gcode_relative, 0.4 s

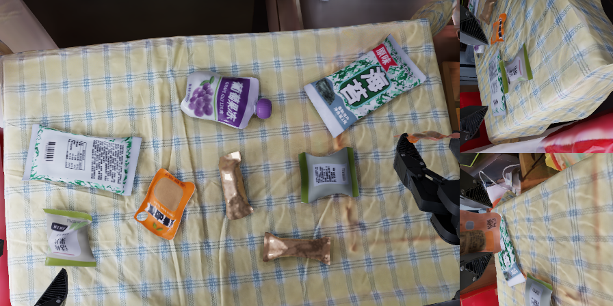R 302 -220 81, 72 6 -69, 2 99 10, 60. L 206 271 82, 63 -37 -68, 50 86 0, 79. Camera 154 38 923, 19 -2 -98, -10 -99 0

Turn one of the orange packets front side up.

T1 G91 G1 X8.2 Y1.5 Z-21.5 A-3.0 B1.1 C0.0 S57.7
T2 G91 G1 X0.0 Y0.0 Z0.0 A0.0 B0.0 C0.0 S80.3
